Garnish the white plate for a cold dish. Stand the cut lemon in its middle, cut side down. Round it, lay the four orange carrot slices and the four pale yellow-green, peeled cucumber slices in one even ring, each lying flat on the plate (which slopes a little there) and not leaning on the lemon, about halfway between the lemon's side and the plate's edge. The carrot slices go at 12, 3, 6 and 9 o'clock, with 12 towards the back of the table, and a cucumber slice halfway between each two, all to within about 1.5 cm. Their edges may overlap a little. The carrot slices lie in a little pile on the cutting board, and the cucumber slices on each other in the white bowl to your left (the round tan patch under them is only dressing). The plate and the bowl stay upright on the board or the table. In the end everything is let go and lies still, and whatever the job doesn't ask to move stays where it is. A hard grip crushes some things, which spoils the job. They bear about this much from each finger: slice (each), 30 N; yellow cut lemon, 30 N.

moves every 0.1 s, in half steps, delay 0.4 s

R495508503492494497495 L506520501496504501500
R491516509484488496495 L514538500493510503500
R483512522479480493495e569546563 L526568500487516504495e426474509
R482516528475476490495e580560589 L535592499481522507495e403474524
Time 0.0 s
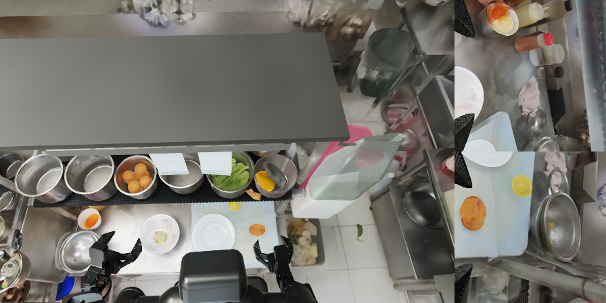C564 R550827311487558581599500517095e569756181 L413791310522555580596501473095e423756178

R480512535475472488495 L541608496476526509495
R478514537475474490495 L542610500477526507495
R478508541477474490495 L542604502479524505495
R478514539475474490495 L538598504481524507495
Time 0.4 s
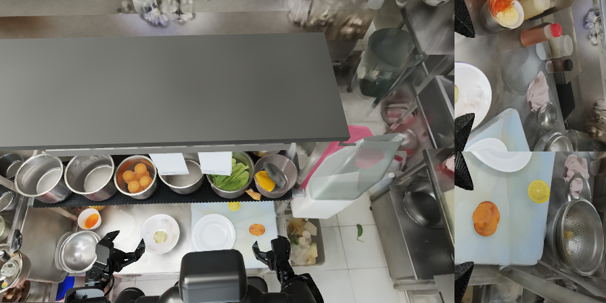C564 R548833311482570569597500526090e576762189 L416801311526561575594503466094e414755180

R484510538481478491495 L532576503485520506495
R489506535485484492495 L522554503489514504495
R493504521493490495495 L512528502495506503495
R497496518500496500495 L504508501500502500495
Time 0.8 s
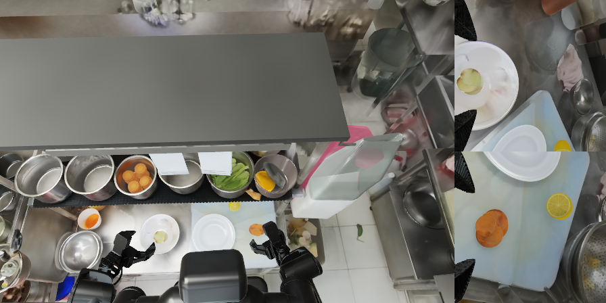C564 R543838313476585547590501543085e585774211 L423822310534573559586501450088e398755190

R501498504500500500495 L502502500500500500495
R502500500500500500495 L498502500498500500495
R500500500500500500495 L500500500500500500495
R500500500500500500495 L500500500500500500495
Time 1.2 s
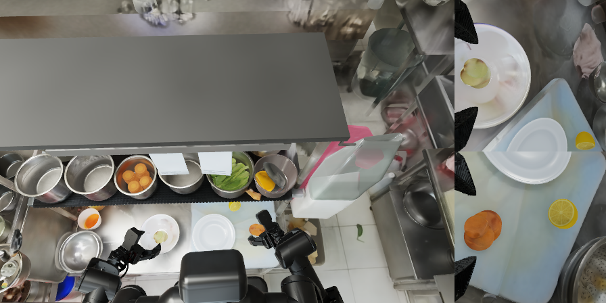C564 R541840318476590536586502552080e587779229 L427832311536577552582500443082e392757198

R500500500500500500495 L500502500500500500495
R500500500500500500495
R500500500500500500495
R500500500500500500495
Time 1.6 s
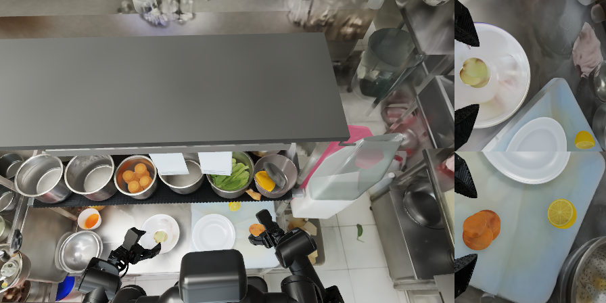C564 R541840318476590537585502552074e588779230 L427832311536578552582500443076e392757198

R500500500500500500495
R500500500500500500495
hold
hold
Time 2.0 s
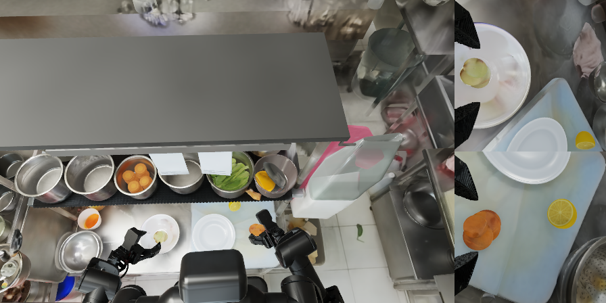C564 R541840318476590536585502552069e588779230 L427832311536578552582500443073e392757198

hold
hold
R500514500500512498495
R502526498503522496495
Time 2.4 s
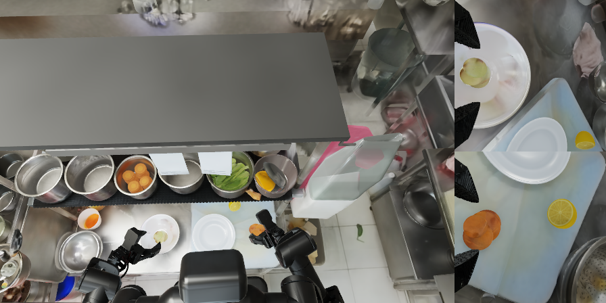C564 R541840318476590536585502552065e587779229 L427832311536578552582500443073e392757198

R495534491500524498495
R495536491500524498495
R493530495500514500495
R491524493498504502495
R500516498498500500495
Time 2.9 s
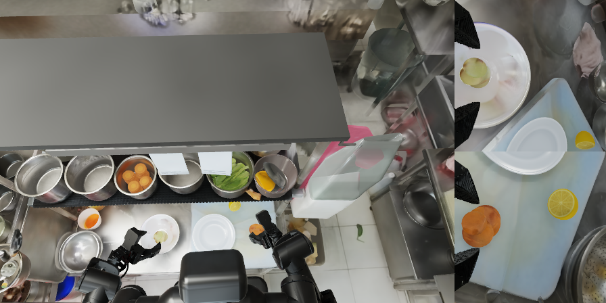C564 R542843319482590540590499543061e582781227 L427832311536578552582500443073e392757198

R500514498500500500495e516496502
R500508500500500500495e516496502
R506504499500500498495
R502500500500500500495
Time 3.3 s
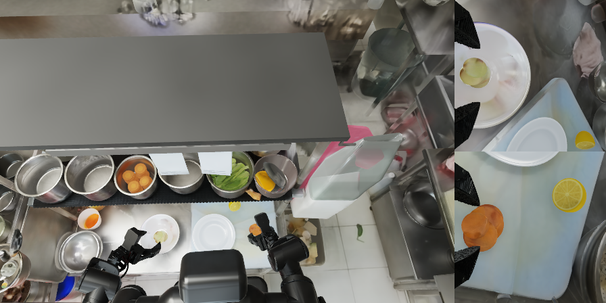C564 R542848318485590541593499536056e576783223 L427832311536578552582500443073e392757198

R500500500500500500495
hold
hold
hold
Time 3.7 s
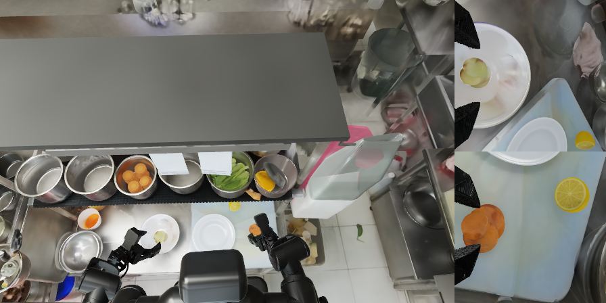C564 R541849318485590541593499536051e577782223 L427832311536578552582500443073e392757198

hold
hold
R500500500500500500495 L498504502496486499500
R500500500500500500495 L497508504494472499500
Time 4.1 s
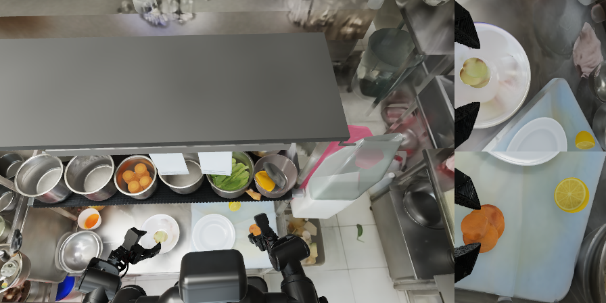C564 R541849318485590541593499536047e577782223 L427832311536578552582500443073e393758198

R500500500500500500495 L505508509494464497500
R500500500500500500495 L506510511494458497500
R500500500500500500495 L506510513492456497500
R500500498500500500495e514496504 L508508513493456495500
R500492498500500500495e515496506 L506506517494456497500
R506486501500500500495 L508508515494454497500
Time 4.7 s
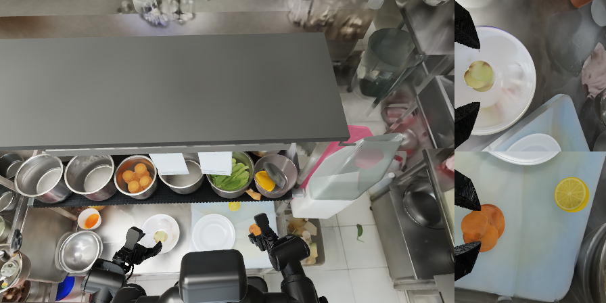C564 R541849318485590541593499536043e578782223 L426835311524580554592498462073e401765198

R502474502500500500495 L508508515495454495495
R497464504502500500495 L508508515495456495495e593534542
R478460499502500500495 L504510513492456497495e545520537
R463464490502500502495 L495516509490454498500
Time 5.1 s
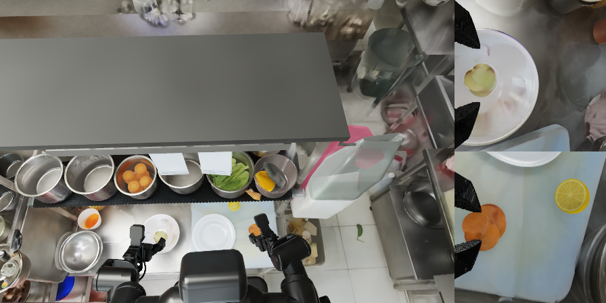C564 R541849317485590541593499536039e579782224 L425838312507584554600496494073e420778202

R452476485 L489518506490450498500
R451486478 L493522503490450497500e493506517
R438492470 L498524502488454496500
R440494469 L503522505488456498500
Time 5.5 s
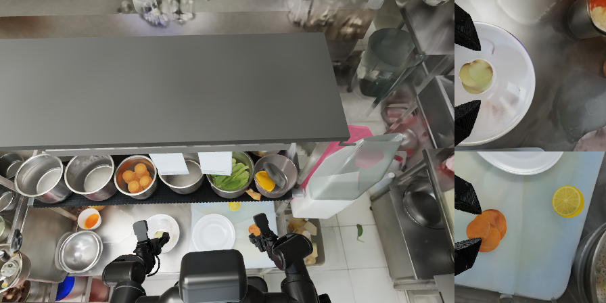C564 R539843315485590540593499536033e578782225 L427840314492586550597494525068e436784209

R451494474 L507516507492462497500e501508522
R463494480499500504500 L509514505494468497500e495506519
R479494489e506498501 L502508502496484499500
R491496495e514498504 L506502503
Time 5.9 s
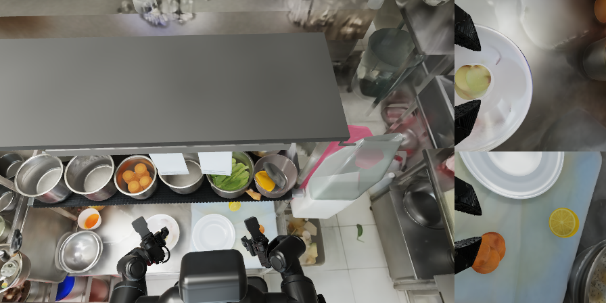C564 R530841311486590541593498536031e575783224 L424844315477590538581497558067e436786213

hold
hold
hold
hold
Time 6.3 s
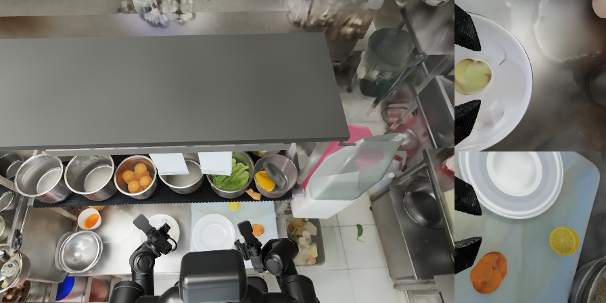C564 R524840308484590541593500536031e572784222 L425846316472591530570498572067e437787216

R509498507500488500504 L498510500500500500495
R520500513502476498500 L500522500500500500495
R539500522505464495511e635450569 L500530498500498498495
R547502521505456493510e655422586 L503532496500500498495e453494491
R561502527506454489515 L501526496500500500495e442492493
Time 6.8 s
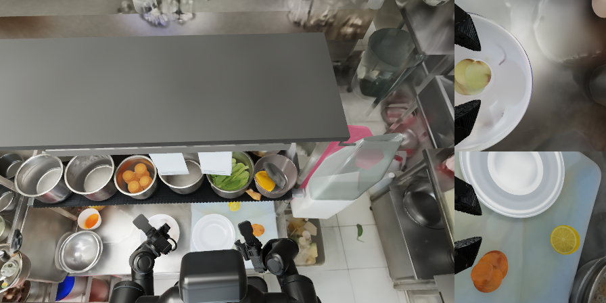C564 R524840308483590540593501538031e576782224 L425846316472591530570498572067e436787216

R559502525506454489511 L501522494498502502495
R557500527508456489515 L507516497500502500495
R557502523506456489511 L502510498500500500495e465494501
R548502519503462492512 L501508496500500500495e455492503
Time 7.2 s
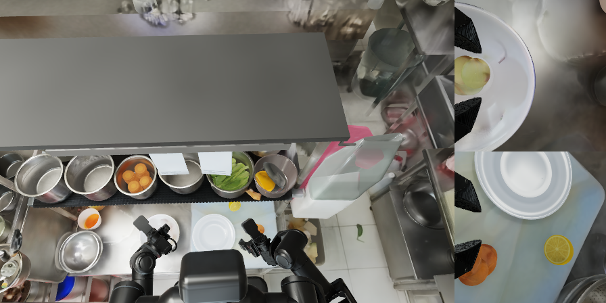C564 R528840311473589536580500560041e598772236 L425851317473591531569496573061e432786216

R542502518505470493508 L500510498500502502495
R527500510503484494505 L505508497
R512500502 L502504498e491498503
Le491498503
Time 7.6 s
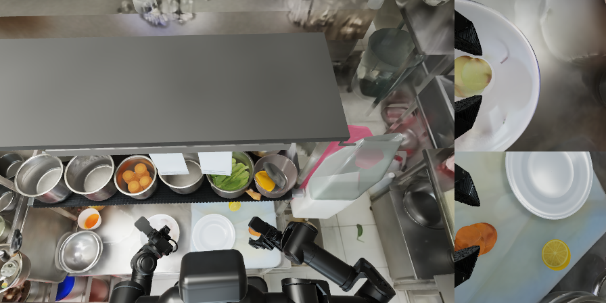C564 R537840316466589530557494582057e615755248 L425854317473591531569496573055e426785215

hold
hold
hold
L500500500498500500495
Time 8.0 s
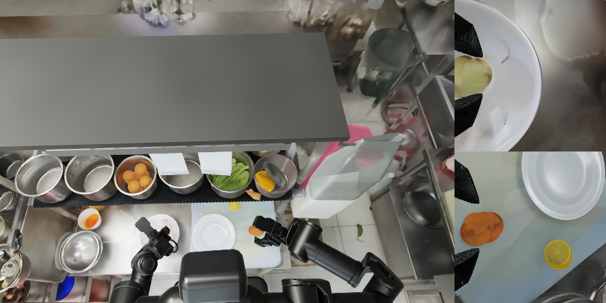C564 R541840318466590528548491587062e619748251 L425855316472591531569497572052e423785216

L500500500500500500495
L500500500500500500495
L500500498500500500495e484496502
L502500500500500498495e484496502
L500500500500502500495
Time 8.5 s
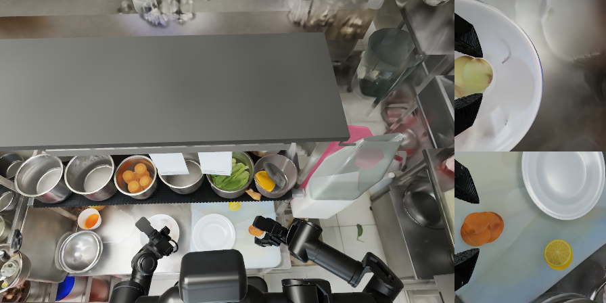C564 R542840318466590528548491587062e619748251 L425855316472591530569497572049e422785216

L500488500500502500495
L500476500500502500495
L500468502500520500508
L500468502500536500500
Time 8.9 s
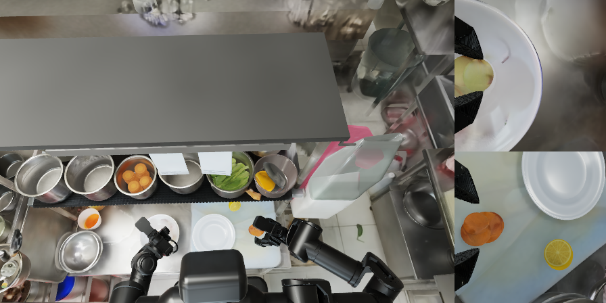C564 R542840317466590528548491587062e619748251 L425855316473591531569497572045e420784216

L491464503502544502500
L495464503502546502500
L497466504501548504500
L503468505502548502500
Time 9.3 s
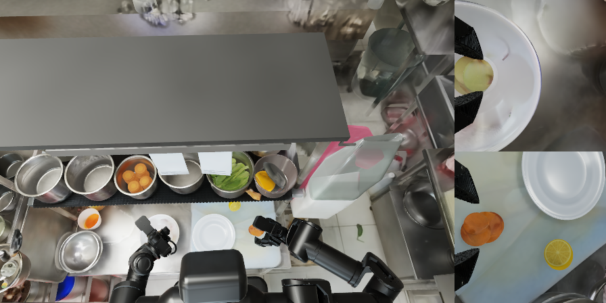C564 R542840317466590528548491587062e619748251 L426851316476592533576497564045e416783216

L507472507500548502500
L506474511500546502500
L511476518502546502500
L513478518502548502500
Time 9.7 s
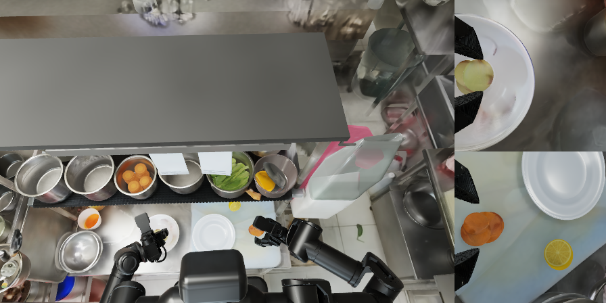C564 R542840317466590528548491587062e619748251 L427844317488591539594497535045e401776219

L519484519502548502500
L521486521502548502500
L525490522500548502500
L525490524499546504500
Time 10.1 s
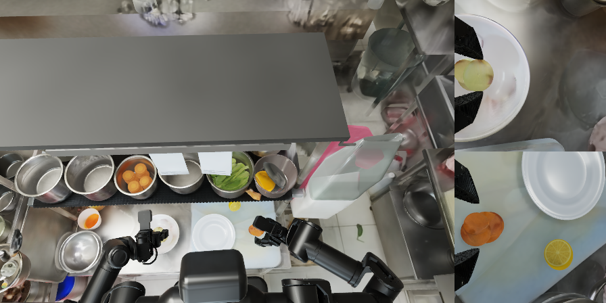C564 R542840317466590528548491587062e619748251 L430840319502591541600498501045e389769226

L527492524502546502500
L527490524502548502500
L522492517500542502500
L522490517502536502500
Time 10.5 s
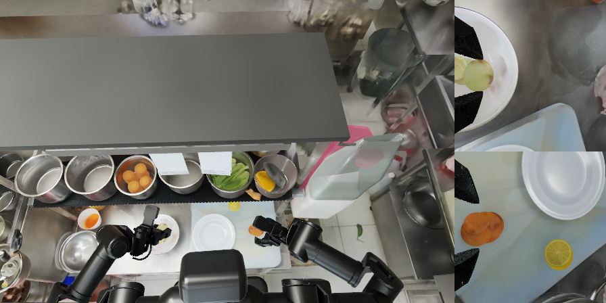C564 R542840317466590528548491587062e619748251 L435838322515591538594499466045e382763237

L511494510502520500500
L506498503
hold
hold
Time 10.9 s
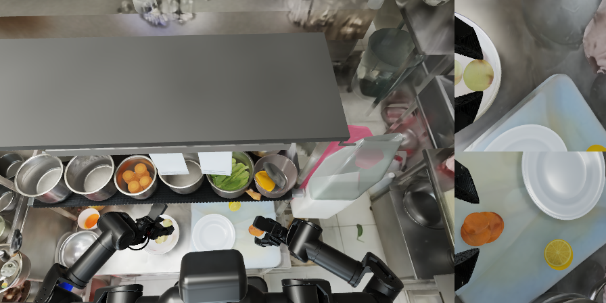C564 R542840317466590528548491587062e619748251 L440837326525591532579500439045e378758248

hold
hold
hold
hold
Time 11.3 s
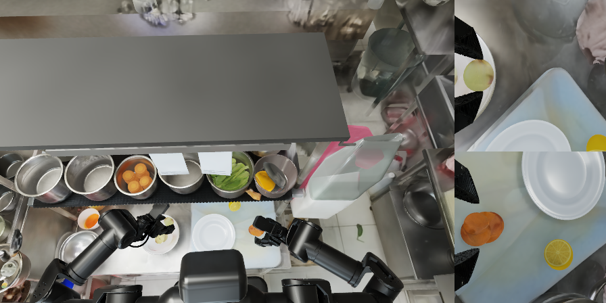C564 R542840317466590528548491587062e619748251 L441836327527591531575500434045e377756250

hold
hold
R500508500498500502495 L522500499502498498500
R500514500495500503495 L547498499503498496500
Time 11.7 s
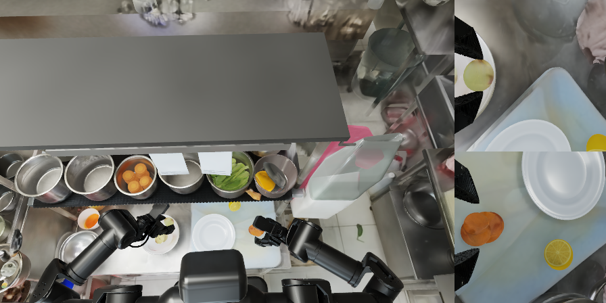C564 R542840317466590528548491587062e619748251 L441836327527591531575500434045e377756250

R500520502495500503495 L590498495506500489500
R498524502493500505495 L615498501512500486500
R496524501493500505495 L632506494512500486500
R499518504498500502495 L635510492510500485500
R497512504500500502495 L637514492511500483500
R496512501500500502495 L634518494511500483500
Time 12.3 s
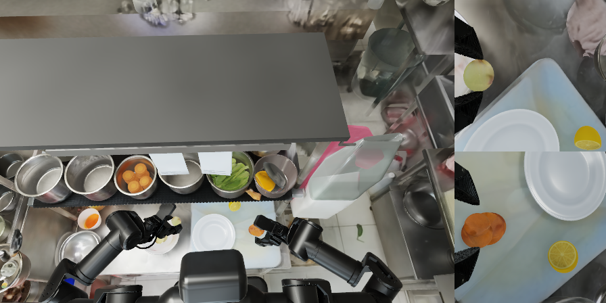C564 R542844317464590525548495588058e618749251 L452836328530589535576500436045e382762251

R498510502500500500495 L631522488508500485500
R496508499500500500495 L629520489508500485500
R498506502502500500495 L599530491506500489500e561536485
R498506502 L568540490505500493500e547526483
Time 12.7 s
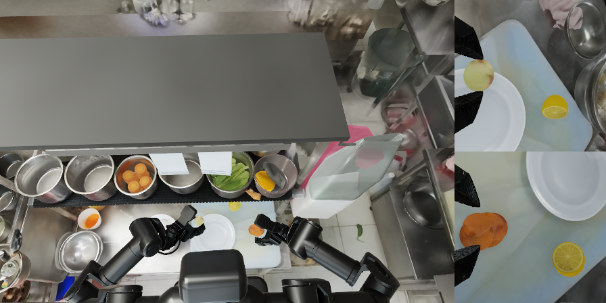C564 R542847317462590522548498588053e617750251 L478838328538581544577498436045e395774250

R498506500 L534540491
R498506500 L514536490
R498504500 L500518498
L502506498
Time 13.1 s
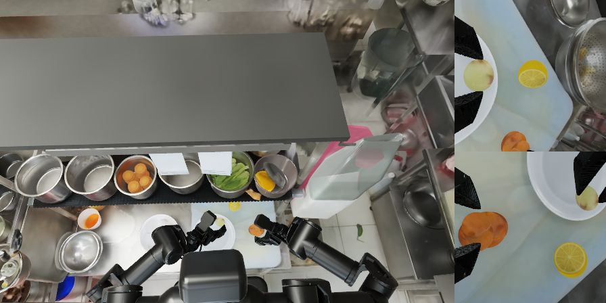C564 R542849317463590523548498588048e617751251 L500843328545574550577496436045e407782249

hold
hold
hold
hold
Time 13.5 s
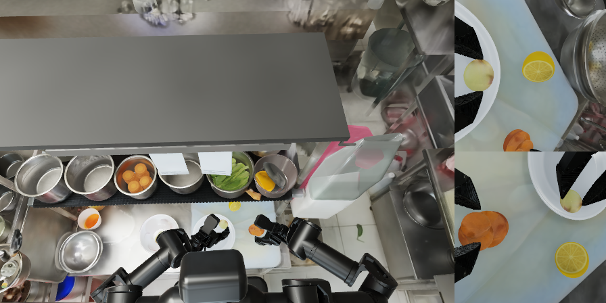C564 R542849318463590523548498588047e617752251 L503848327545574550577495436045e409783247

hold
hold
hold
R500500500500500500495 L500500500500500500514
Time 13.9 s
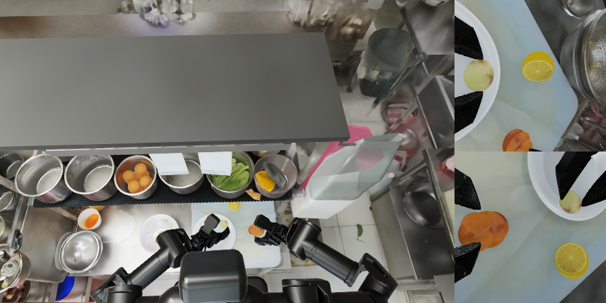C564 R542850317462590523548498588047e616752251 L503848327546574550577495436045e409783247

R500500500500500500495 L500500500500500500511
R500500500500500500495 L500500500500500500508
R500500500498500500495
R500500498498500500495
R500500498500500500495
R500494498500500500508 L498478500
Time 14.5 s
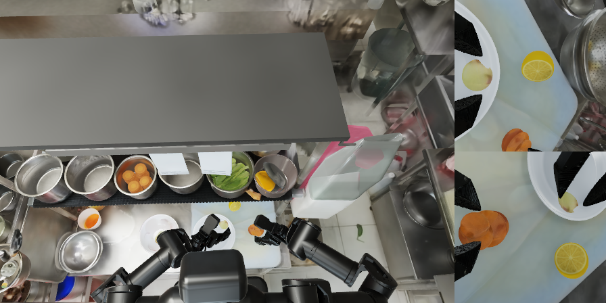C564 R542850317462590523548498588043e616752251 L503848327546574550577495436054e409783247

R500488498 L496456499
R500480500 L458446498496494501500
R499474504 L416454491489486504500
R498468502502502500508 L382468490487482508505
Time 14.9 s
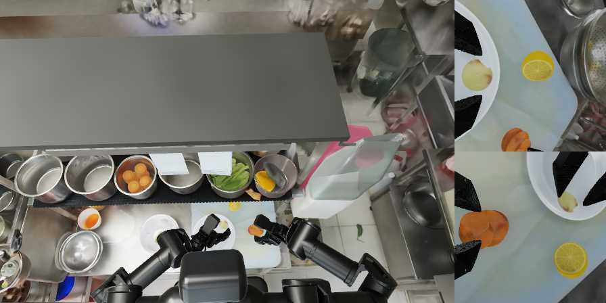C564 R541849318462590523548498588040e616752251 L503848327546574549577495436055e409783247

R492464497 L372478489487482508505
R484472487500512500500 L364486487486480510506e466482456
R476480482500524500500 L365488484484480510500e468480459
R465486475500526502500 L369492480485480508500
